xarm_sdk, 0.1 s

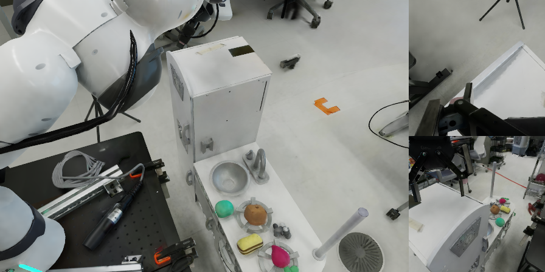R 532 449 493, -37 31 -87, 60 80 3, 89. Camera 312 -354 1029, 21 58 -78, 94 -34 0
arm.set_servo_cartesian([532.0, 449.0, 493.1, 178.2, -28.9, 144.0])
arm.set_gripper_position(850)

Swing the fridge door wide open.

arm.set_servo_cartesian([542.5, 460.0, 499.6, 180.3, -32.9, 137.9])
